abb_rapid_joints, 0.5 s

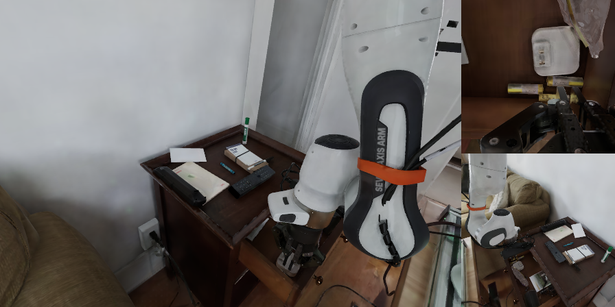R joints 11 42 1 -155 -8 198 -71, 311 98 217, 0 6 -100, -100 -2 0, 12. Camera 217 459 732, 57 -63 -53, -71 -70 8
MoveAbsJ [11.2,41.9,1.3,-155.3,-8.0,198.5,-71.4], vmax, fine, tool0;
g_MoveTo 11.7;

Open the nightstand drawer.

MoveAbsJ [14.6,44.1,0.7,-160.0,-5.4,205.5,-69.8], vmax, fine, tool0;
g_MoveTo 12.1;
